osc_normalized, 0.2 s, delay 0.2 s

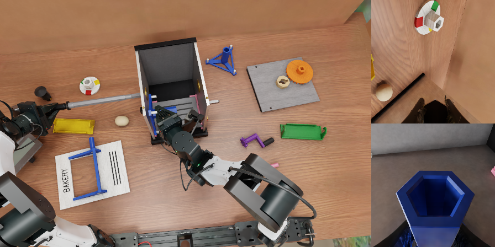R 380 52 156, 87 47 -17, -19 -1 -98, 29. L 426 378 160, 68 -45 -58, 67 6 74, 18. Camera 54 -9 947, 34 -2 -94, -9 -100 -1

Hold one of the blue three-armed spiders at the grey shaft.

[0.061, -0.001, 0.008, 0.000, 0.002, 0.011, 1.00, 0.000, 0.000, 0.000, 0.000, 0.000, 0.000, 1.00]
